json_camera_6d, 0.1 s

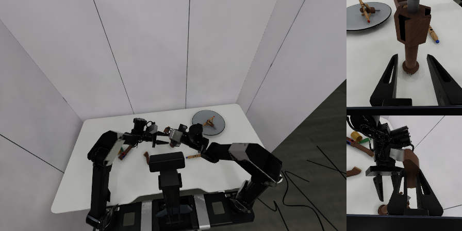R -29 75 715, -83 -28 48, 35 -94 6, 16. L -37 140 851, 98 16 15, -2 75 -66, 46. Camera 809, -3 -66 -75
{"right": {"position": [-0.029, 0.075, 0.715], "rotation": [-0.436, -0.214, -0.874, 0.347, -0.936, 0.056], "gripper": 0.016}, "left": {"position": [-0.037, 0.140, 0.851], "rotation": [0.218, -0.636, -0.740, -0.024, 0.755, -0.656], "gripper": 0.046}}

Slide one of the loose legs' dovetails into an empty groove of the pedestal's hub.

{"right": {"position": [-0.022, 0.087, 0.723], "rotation": [-0.480, -0.073, -0.874, 0.248, -0.967, -0.055], "gripper": 0.000}, "left": {"position": [-0.037, 0.140, 0.851], "rotation": [0.217, -0.635, -0.741, -0.025, 0.755, -0.655], "gripper": 0.046}}
